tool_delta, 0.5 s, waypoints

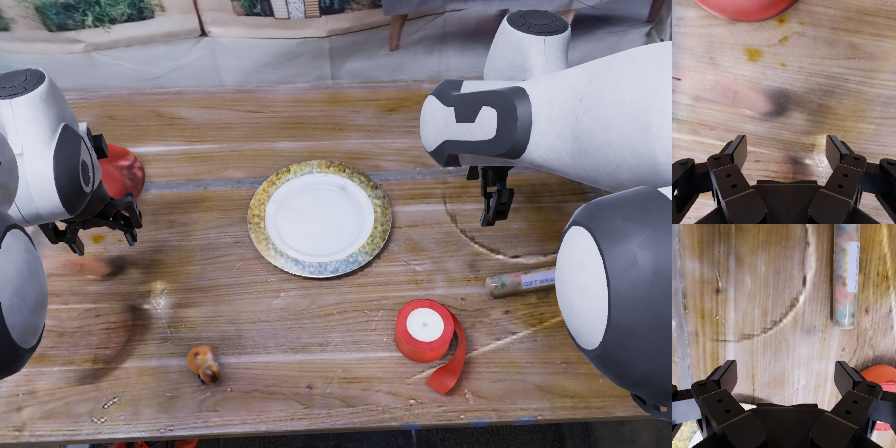R 226 757 579, 0 100 0, 11 0 -99, 85. L -364 799 524, 1 100 -1, 97 0 23, 70. Camera 899, 0 82 57, 100 0 0

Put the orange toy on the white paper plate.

R500500500500500500500 L337596504500501468501
